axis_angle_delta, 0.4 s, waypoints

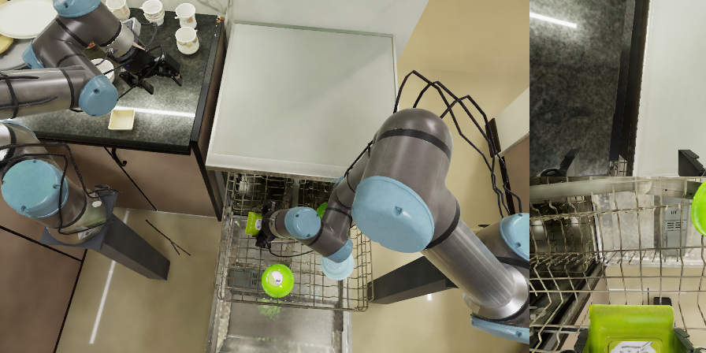R 75 52 -140, 20 39 -90, -98 7 -19, 70. L 344 330 163, 8 -37 -92, 11 -92 38, 88. Camera -240 19 940, 41 2 -91, 10 -99 2

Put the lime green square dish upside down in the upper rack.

right position: -2.5 4.0 -11.4; rotation: -0.99 -0.12 0.02 20.7; gripper: 3.1
left position: -3.7 12.7 -4.7; rotation: 0.96 0.29 -0.07 17.4; gripper: 8.7
